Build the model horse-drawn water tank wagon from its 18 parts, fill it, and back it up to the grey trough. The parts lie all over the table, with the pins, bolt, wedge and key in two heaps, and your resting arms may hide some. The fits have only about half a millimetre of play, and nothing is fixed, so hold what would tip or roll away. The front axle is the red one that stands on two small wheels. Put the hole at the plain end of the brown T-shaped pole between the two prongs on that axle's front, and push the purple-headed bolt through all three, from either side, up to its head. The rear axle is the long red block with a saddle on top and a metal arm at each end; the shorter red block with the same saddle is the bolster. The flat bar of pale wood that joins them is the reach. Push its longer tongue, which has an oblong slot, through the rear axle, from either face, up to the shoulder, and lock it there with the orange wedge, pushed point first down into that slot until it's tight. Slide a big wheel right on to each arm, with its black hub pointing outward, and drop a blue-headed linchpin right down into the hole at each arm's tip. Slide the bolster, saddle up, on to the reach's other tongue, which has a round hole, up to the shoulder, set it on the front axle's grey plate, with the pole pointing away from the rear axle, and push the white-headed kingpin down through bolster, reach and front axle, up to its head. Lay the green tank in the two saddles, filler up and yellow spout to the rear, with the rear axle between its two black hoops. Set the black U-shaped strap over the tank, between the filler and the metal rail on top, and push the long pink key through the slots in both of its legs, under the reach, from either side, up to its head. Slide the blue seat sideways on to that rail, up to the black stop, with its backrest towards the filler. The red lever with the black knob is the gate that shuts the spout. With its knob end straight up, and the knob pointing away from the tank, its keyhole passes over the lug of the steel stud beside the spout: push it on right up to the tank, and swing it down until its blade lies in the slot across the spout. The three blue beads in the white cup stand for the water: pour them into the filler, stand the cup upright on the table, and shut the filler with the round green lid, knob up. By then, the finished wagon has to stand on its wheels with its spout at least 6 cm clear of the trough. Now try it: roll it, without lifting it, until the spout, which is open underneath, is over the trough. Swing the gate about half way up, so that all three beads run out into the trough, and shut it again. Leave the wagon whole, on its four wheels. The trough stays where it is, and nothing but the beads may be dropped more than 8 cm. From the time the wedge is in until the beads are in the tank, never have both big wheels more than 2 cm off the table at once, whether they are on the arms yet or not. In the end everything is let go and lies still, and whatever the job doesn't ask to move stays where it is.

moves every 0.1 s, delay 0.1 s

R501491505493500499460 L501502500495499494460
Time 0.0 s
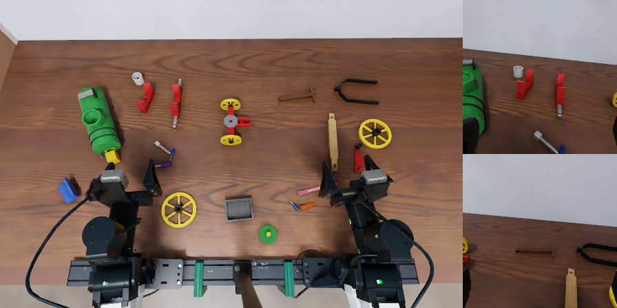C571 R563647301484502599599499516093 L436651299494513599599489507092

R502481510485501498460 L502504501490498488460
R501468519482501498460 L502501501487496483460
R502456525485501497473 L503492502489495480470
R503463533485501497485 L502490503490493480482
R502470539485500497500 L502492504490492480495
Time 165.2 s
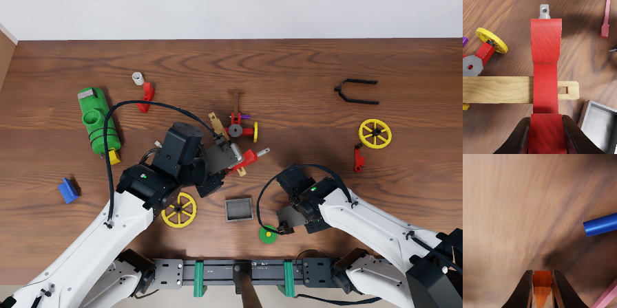C571 R556693277525597501473506596011 L492656301557575533548502412020

R502503502503499501490
R501504503503499501490
R501505503
R500502503
R500501503
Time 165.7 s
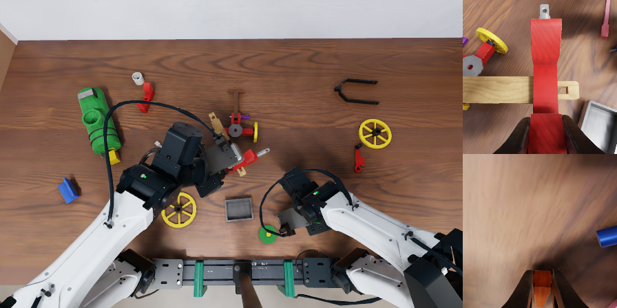C571 R557696277523597503472504596011 L492656301557575533548502412020

R500501503
R500501502
hold
hold
R500500502
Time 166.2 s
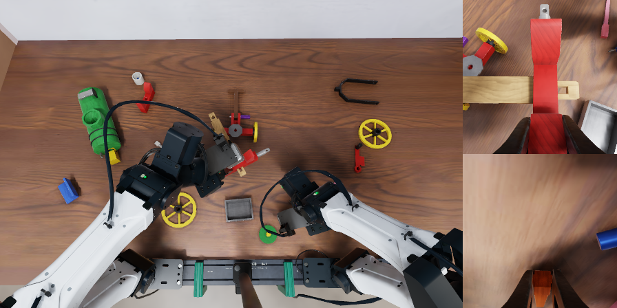C571 R557696277523597504472503596011 L492656301557575533548502412020

R500500502
hold
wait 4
R500500500500500500530
R500500501500500500530
R500500500500500500520
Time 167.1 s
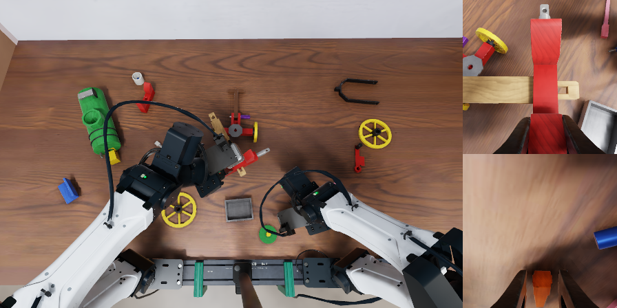C571 R557696277524597504472503596039 L492656301557575533548502412020

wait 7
R499494500
R498488499
R496480500501501501500
R493472504502503503500
R491474509503509504500
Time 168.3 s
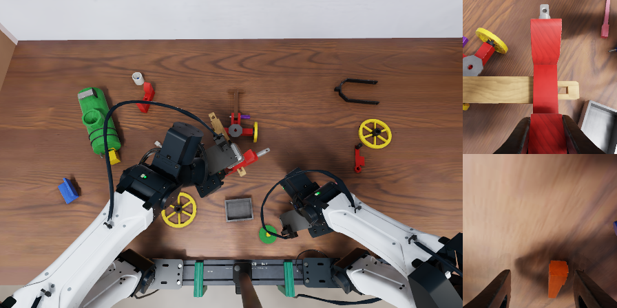C571 R558693275526597501472506596040 L492656301557575533548502412020

R492479509504515505500
R495486507503521505500
R497490506502525506500
R495491506502527506500
R495493504501528506500
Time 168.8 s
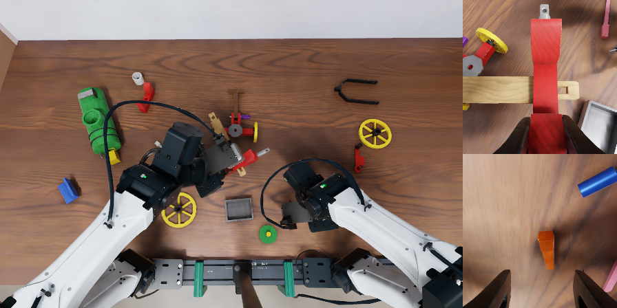C571 R559688277524597499491503600040 L492656301557575533548502412020

R495494503500529506500
R496495503499530506500
R496495504499529505500
R495495504499529505500
R495495504499529505500
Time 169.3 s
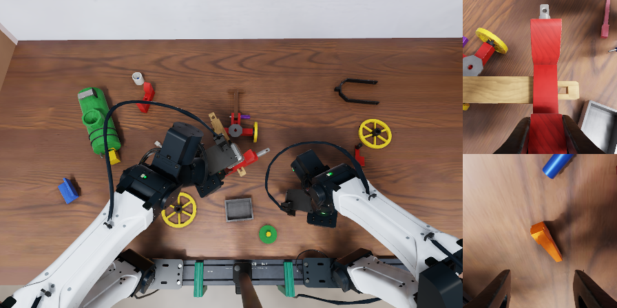C571 R560687277520598491525503597040 L492656301557575533548502412020

R495494504500530505500
R495494505500530504500
R495494505499529504500
R496494505499529504500
R496494505499529504500
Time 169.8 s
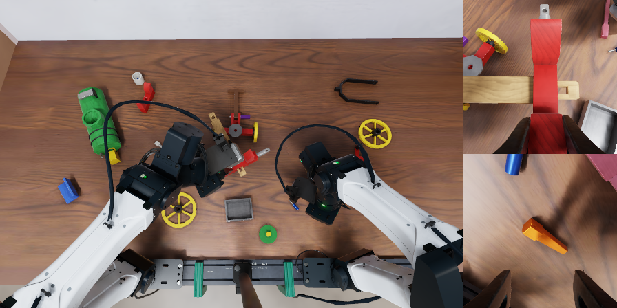C571 R561686277514598484559505580040 L492656301557575533548502412020

R496494505499530503500
R495494506498530503500
R496494506498530503500
R496494506498529503500
R496494506498528503500
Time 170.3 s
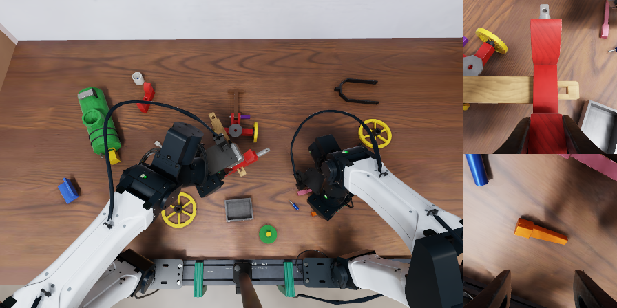C571 R562685277508597479581506558040 L492656301557575533548502412020

R495494506498528502500
R495494506499523502500
R495494506499518502500
R495495505500512502500
R494496505500508503500
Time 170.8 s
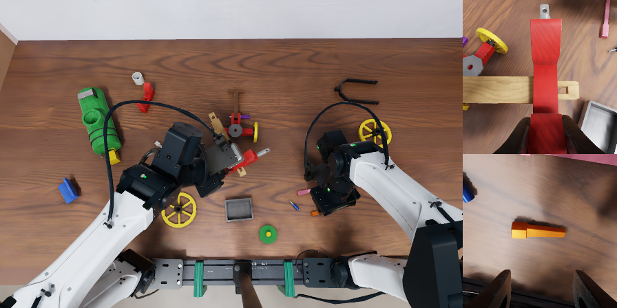C571 R563684277502597475594506534040 L492656301557575533548502412020

R495496505500505503500
R495496505500504503500
R495496505500503503500
R495496505500503502500
R496497504500502502500
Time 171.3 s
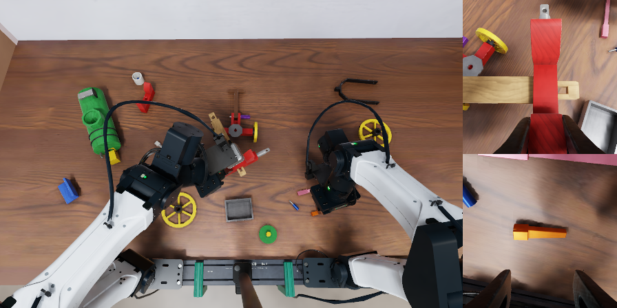C571 R562684278500597475595507530040 L492656301557575533548502412020

R498498502
hold
hold
hold
hold
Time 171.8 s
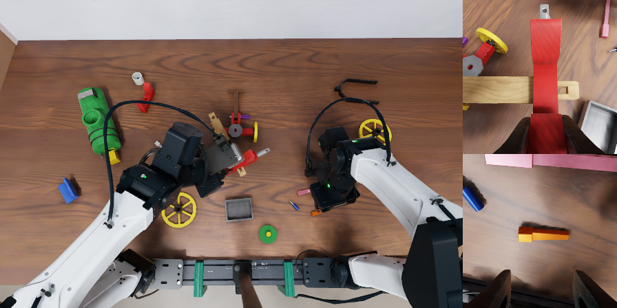C571 R561683278499597475595509529040 L492656301557575533548502412020

R500509498500500500532
R500517497500500500532
R500519494499500500515
R501520489
R501518489
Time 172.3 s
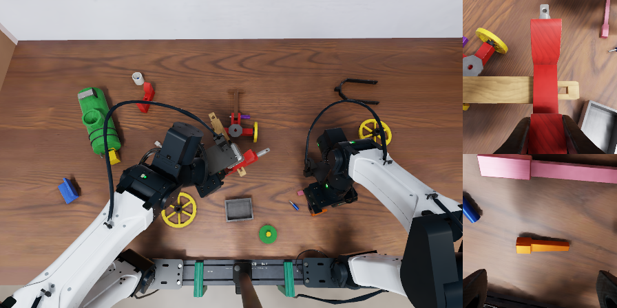C571 R561687279498597476595509529071 L492656301557575533548502412020

R501517489
R501513490
R501513490
R501513491
R501513490
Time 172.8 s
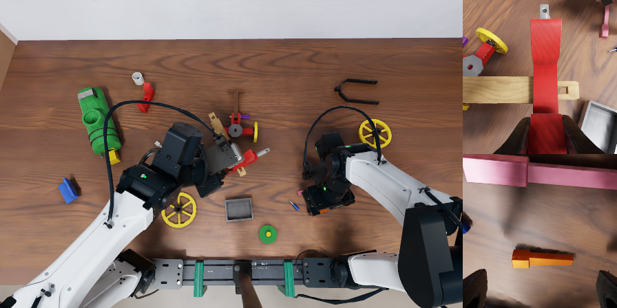C571 R561691278498597476595509528071 L492656301557575533548502412020

R501512490
R501511491
R501510491
R501509491
R501507491
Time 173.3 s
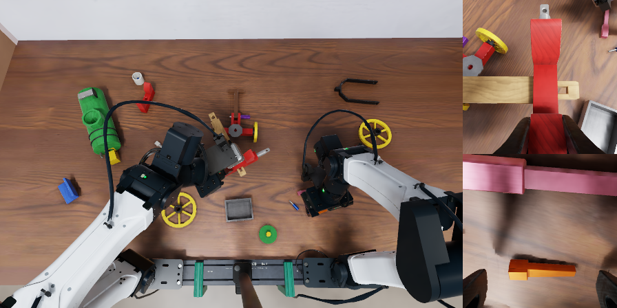C571 R561694278498597476595509528071 L492656301557575533548502412020

R501506491
R501505492
R501505492
R500505492
R500504494
R500502497
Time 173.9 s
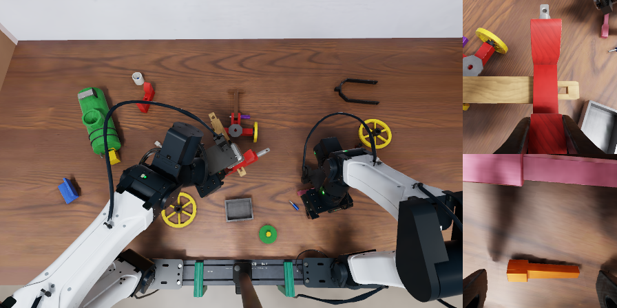C571 R561695276498597474596509528071 L492656301557575533548502412020

R500501498
hold
hold
hold
hold
R500500501501500500461
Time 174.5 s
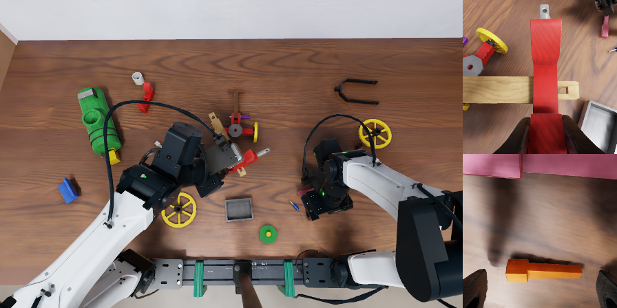C571 R562695275498597474596509528071 L492656301557575533548502412020

R500500501501500500461
R500500500500500500481
R500499500500500500486
R500499500500500500486
R500500500500500500486
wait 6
R501489499502500499490
R501478498503500499490
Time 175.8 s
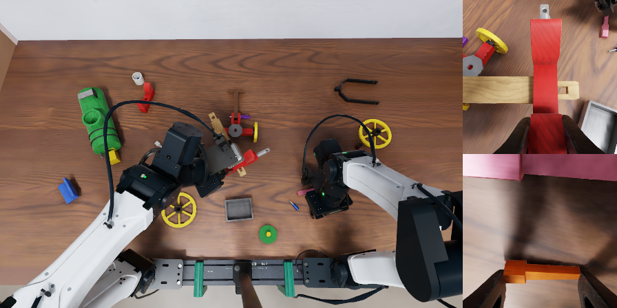C571 R562695275498597474596509528046 L492656301557575533548502412020

R502473500509501496490
R503475506515501494490
R504482511520502491490
R507489510521503489490
R506494513522505489490
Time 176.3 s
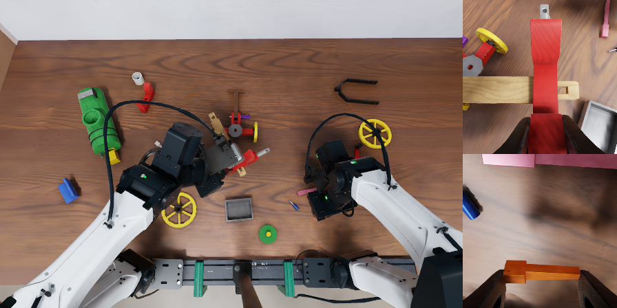C571 R561687276501600490596502528046 L492656301557575533548502412020

R505495519523506489490
R504495522523508491490
R503495524524509492490
R502495526524510493490
R501494527524510494490
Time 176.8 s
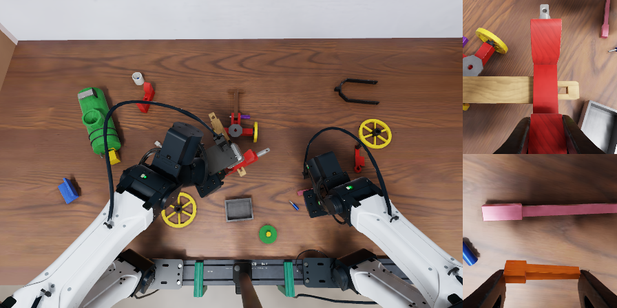C571 R559687284508597522597488521046 L492656301557575533548502412020

R500495528524511496490
R499495528525511497490
R498495529524511498490
R498496528524512499490
R498498529522512500490
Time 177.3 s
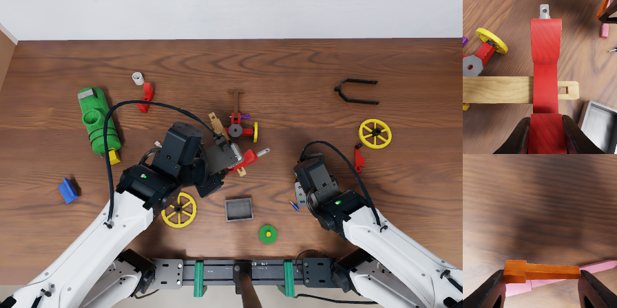C571 R553686297509584553599485507046 L492656301557575533548502412020

R498502527521513501490
R498503526520512502490
R497504524519512503490
R498505522517511503490
R498506520515511503490
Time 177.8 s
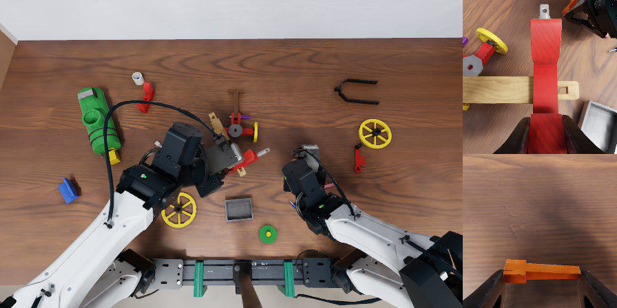C571 R546687312508563577600498492046 L492656301557575533548502412020

R500508518513510502490
R500509517511509502490
R501510514509508501490
R500510512507507501490
R501505508505506500490
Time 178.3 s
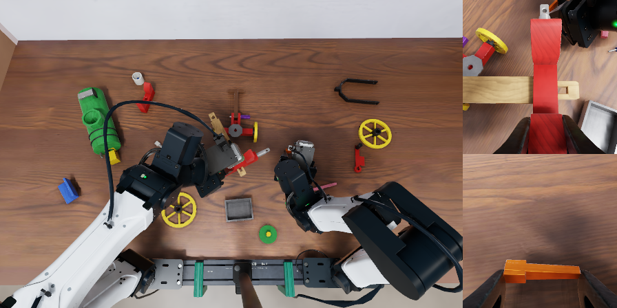C571 R543691320510551586599507485046 L492656301557575533548502412020

R501503509504505500490
R500500512505505501490
R500499511505504500490
R500499511504504500490
R501498510504504500490
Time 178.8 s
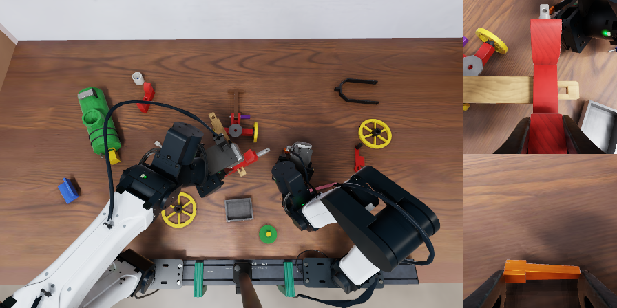C571 R543694321510550586598508483046 L492656301557575533548502412020

R501500509504504499490
R501500508503504499490
R502502508503504499490
R501501508503503499490
R502501507503503499490
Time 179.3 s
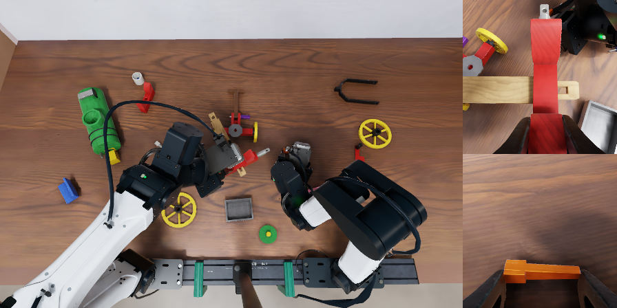C571 R543696321511549587598509483046 L492656301557575533548502412020

R502500506503503499490
R501500505502503499490
R502500505501503498490
R502500505501503498490
R502500505501503498490
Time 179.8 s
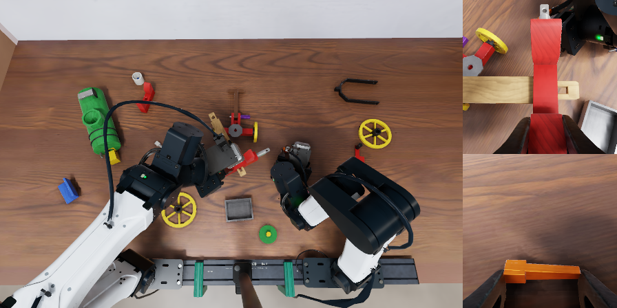C571 R543696322511547587598510482046 L492656301557575533548502412020

R502500504501503498490
R502500503
R502500501
hold
hold
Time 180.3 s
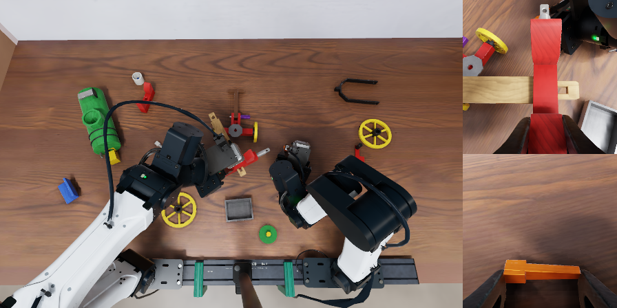C571 R543696323514546587598508480046 L492656301557575533548502412020

hold
hold
hold
R499500500500499501526
R499500501500499501526
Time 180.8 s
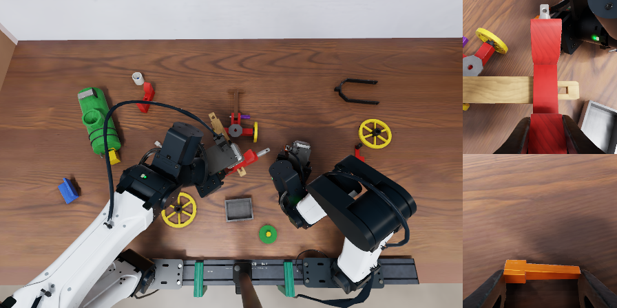C571 R543696323514546587598508480054 L492656301557575533548502412020

R499500500500499500517
hold
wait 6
R499496497
R498491494
R498482486499501501500
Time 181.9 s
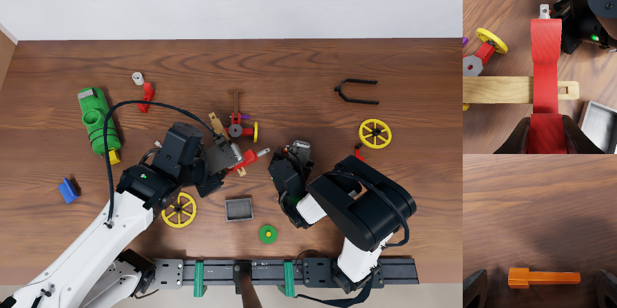C571 R543696323514546587598508480070 L492656301557575533548502412020

R498474481500502503500
R501468476503506510500
R507470471503510514500
R511479470501513517500
R511483474502516520500
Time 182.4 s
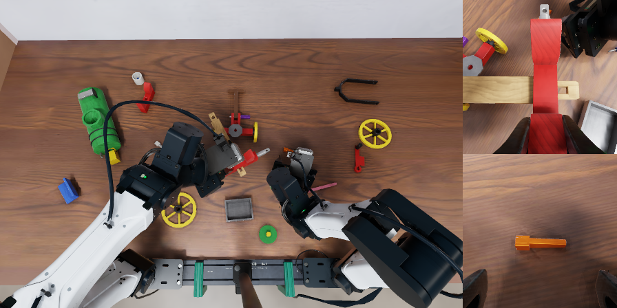C571 R543689311513554583597512478070 L492656301557575533548502412020

R509487480502517520500
R508490483501517519500
R507490487501517518500
R505489490502516518500
R501487493503515518500
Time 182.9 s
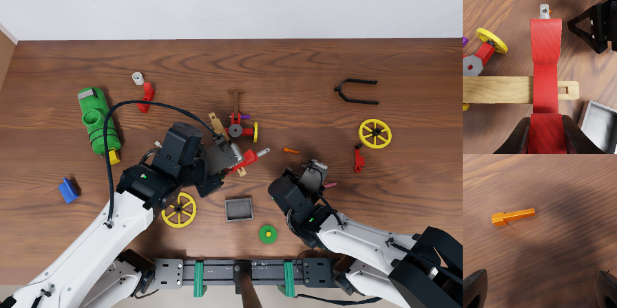C571 R546689302517562577588526460070 L492656301557575533548502412020

R499486495503515518500
R497487497502515518500
R496487498502515518500
R496487499502515517500 L502502499500493500490
R496487499501514517500 L504505499500486500490
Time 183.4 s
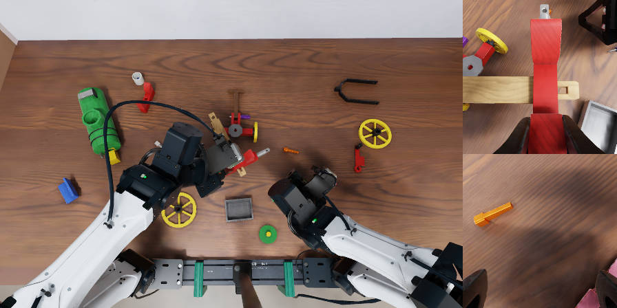C571 R548688298520567571575536444070 L493656301557575534548503412020

R496487500501514516500 L503508499499479500490
R496488501500515516500 L499512500497473501490
R496489502500515515500 L496513502497470502490
R497489502500515514500 L494512504497469502490
R498490503499516513500 L493511506498468501490
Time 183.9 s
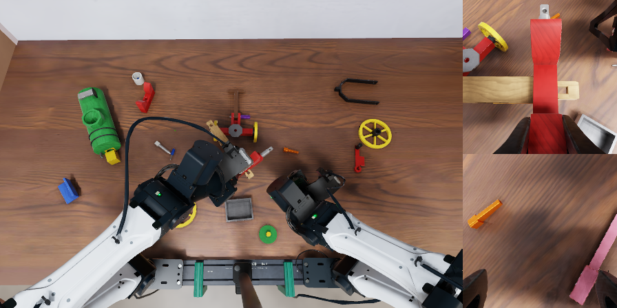C571 R546687296521573565562542433070 L497659298550575544564502423020

R498490504498517513500 L493510508500467501490
R497491506495519513500 L493512507499467501490
R497492507493520512500 L491515507499466502490
R495493511491521511500 L491514508500466502490
R493493515490521511500 L492511509501467502490
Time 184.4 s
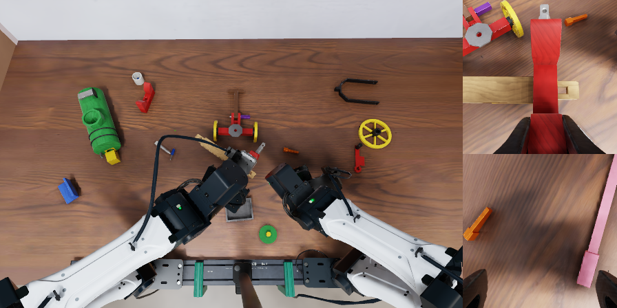C571 R546685297525583550539539416070 L499663295532577555586500449020

R491493522488519509500 L493507509502467502490
R489493527486518508500 L496501511503467500490
R486494534485515506500 L499497512505468499490
R484495539485513505500 L499497511505469499490
R487495532489509504500 L498496511506475499490
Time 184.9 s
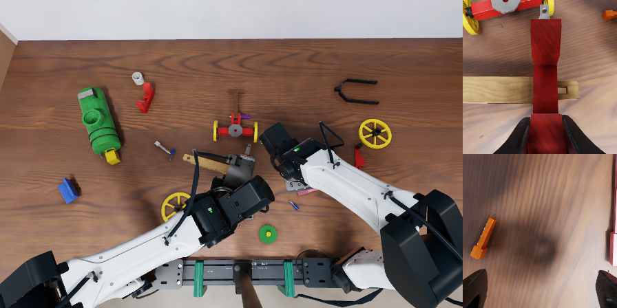C571 R541684308529593523517519403070 L499668293510580559598503480020

R489497529492507503500 L498495511506478499490
R491497525494505502500 L498495510506481500490
R492498525495505502500 L499496509506483500490
R495498521496504501500 L499496508506485500490
R497497518496504501500 L498496508506487501490
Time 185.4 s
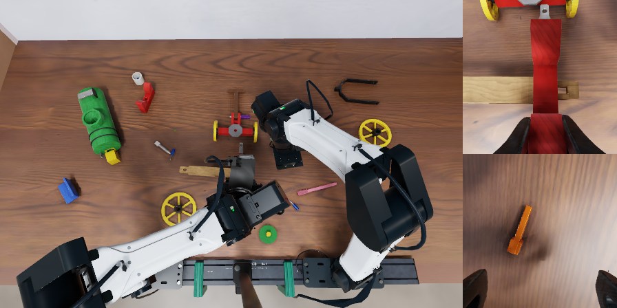C571 R536685318527596511511508401070 L499669293499580560600502499020

R499497512498503500500 L498495508506490501490
R500497510 L498495508505490502490
R500497509499502499500 L498496508505489503490
R500497510 L500497508505489503490
R501498511498502499500 L500497507506489502490
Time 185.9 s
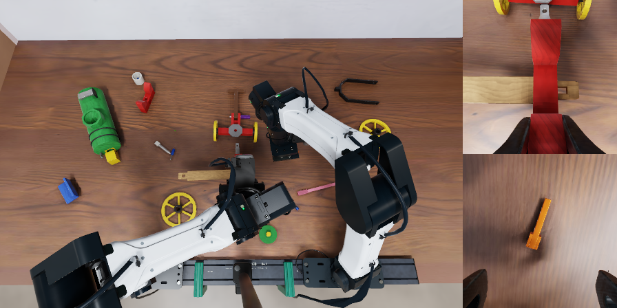C571 R534685322527596508510505401070 L500670292493580560600502509020

R502498510 L499497507506489502490
R502497508 L499497507506489502490
R503497504 L499497508506489502490
R503496502 L498496508506491502490
R504496502 L498495508506494502490
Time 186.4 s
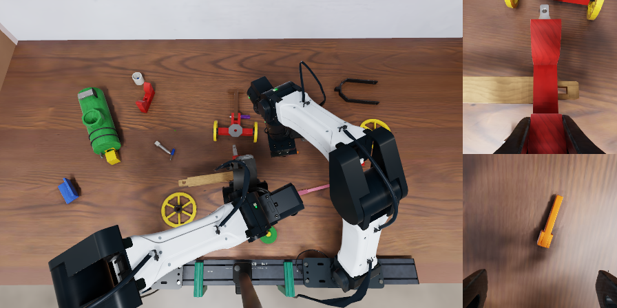C571 R534685324527596506509504400070 L501671292487580559598501519020

R504496502 L498494508506496503490
R504496502 L498495507506497504490
R503497503 L498495507505498504490
R502498502 L497496506505498503490
R502499501 L498496505503499502490
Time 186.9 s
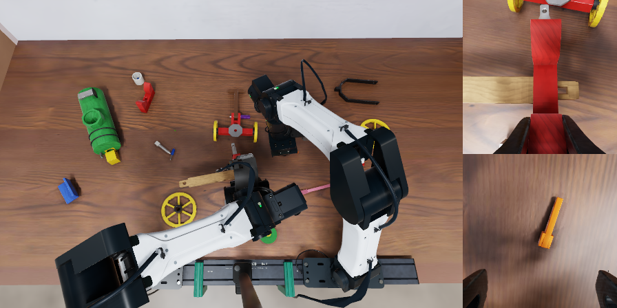C571 R534685325527596506508503400070 L501670293485578561598502522020

L498498503
hold
hold
hold
hold
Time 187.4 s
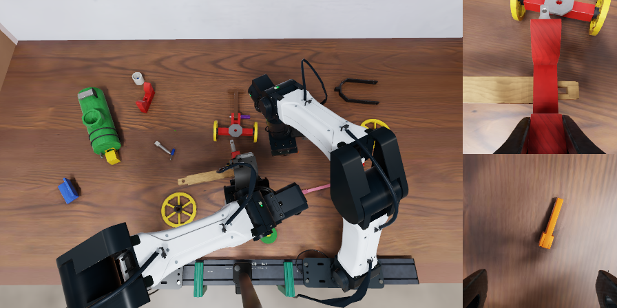C571 R534684325527596505508503400070 L501669294484576562597502523020

R504510499500500500470
R506517498500500500470
R507519495499500499485
R508521492
R506520493
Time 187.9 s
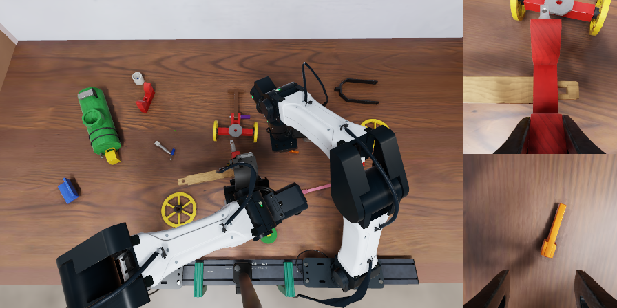C571 R536688325527596506507504400041 L501669294484576562597502523020

R506519494
R505515494
R505513494
R504513495
R504514495
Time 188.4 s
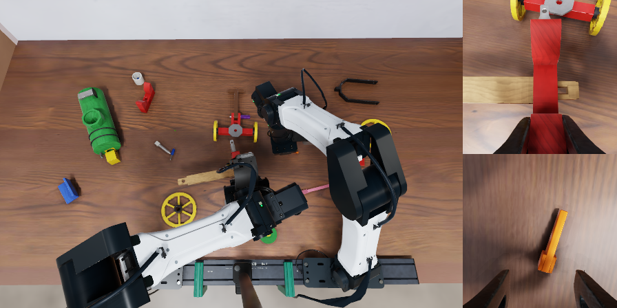C571 R537692325527596506506504400041 L501669294484576562597502523020

R504514495
R504513495
R503511495
R503510495
R503509494
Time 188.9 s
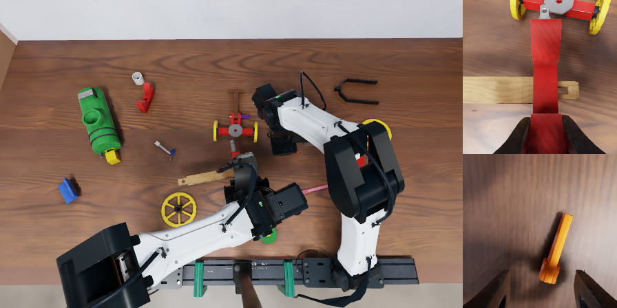C571 R537694325527596506506504400041 L501669294484577562597502523020

R503508494
R503507494
R503507495
R503507495
R502505496
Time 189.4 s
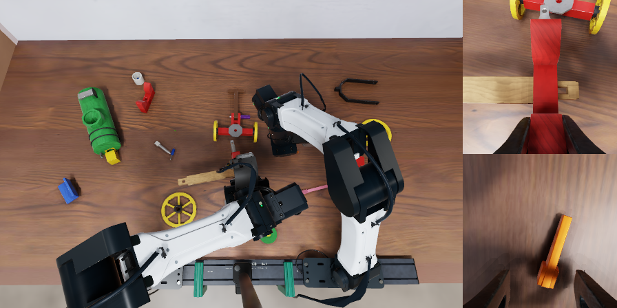C571 R537696324528596505507503400041 L501669294484577562597502523020

R501502498
hold
hold
hold
R500500500500499500460
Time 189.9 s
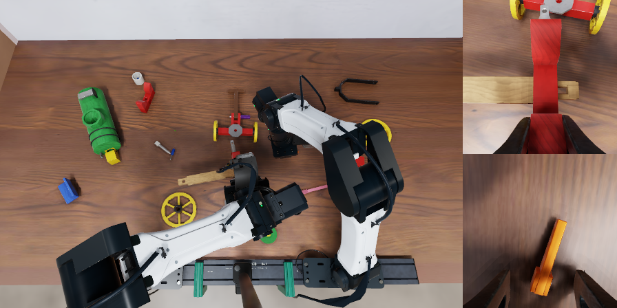C571 R538696324528596505508502400041 L501669293484577562597502523020

R500500500500499500460
R500500500500500500486
R500500500500500500489
R500500500500500500489
R500500500500500500489
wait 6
R500491499
R500483499500501500490
R498480499499501503490
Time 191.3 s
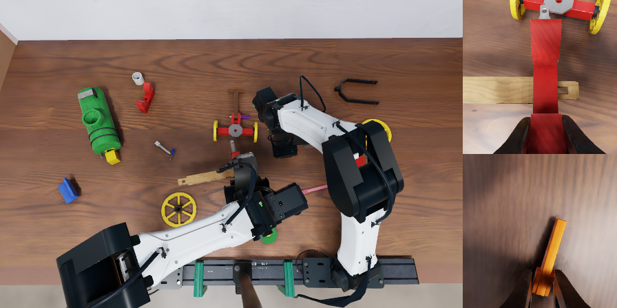C571 R538696323529596503508501400013 L501669293484577562597502523020

R495477500499501505490
R489476500498500511490
R484476497496499516490
R480476493494499521490
R476476491494499524490
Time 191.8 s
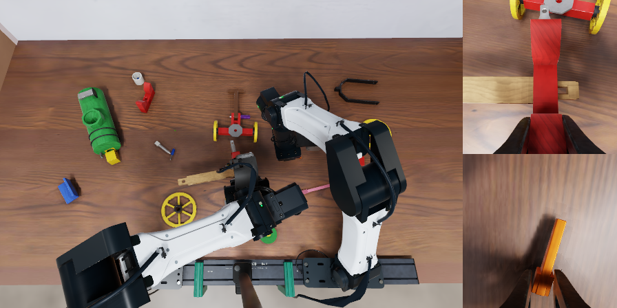C571 R539695319525597494508492401013 L501669293484577562597502523020

R473475489493499526490
R473475486492499526490
R473474485492499527490
R472474485493499528490
R471472484493499529490
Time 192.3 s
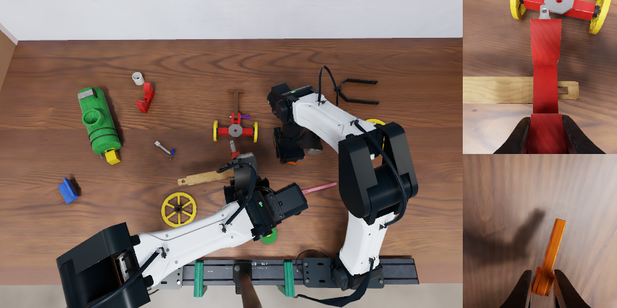C571 R533690313498598481511481402013 L501669293484577562597502523020

R471471481492499530490
R471470482492500530490
R471468484493501531490
R471465487495502531490
R472463488496502532490
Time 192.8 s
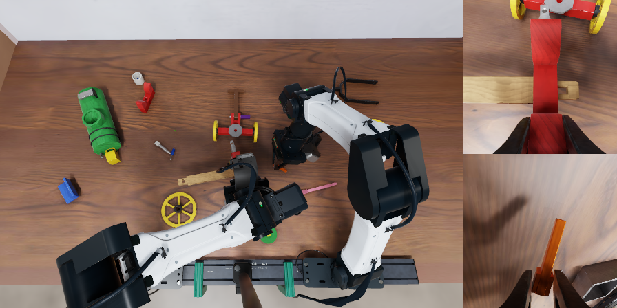C571 R527685307469590469517473405013 L501669293484577562597502523020

R473461490497503532490
R473460491497503532490
R474459493498504532490
R475457495499505533490
R478456498499506533490
